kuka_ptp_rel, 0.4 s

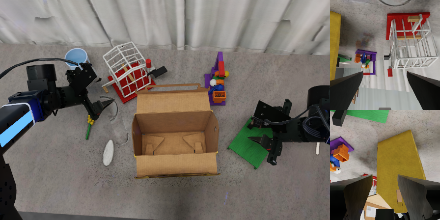R joints -11 102 67 -46 -35 -75, 355 -228 209, 22 55 -81, -91 40 3, 38. L joints 8 120 76 -10 45 52, 490 198 183, 47 -64 -61, 83 55 6, 80. Camera 138 -3 873, 39 2 -92, 2 -100 -2

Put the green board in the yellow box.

R: PTP_REL {A1 -1.83, A2 6.25, A3 1.18, A4 6.86, A5 2.46, A6 3.61}
R: GRIP(38.2)
L: PTP_REL {A1 1.81, A2 2.00, A3 -3.82, A4 12.00, A5 -1.91, A6 -7.45}
L: GRIP(83.6)
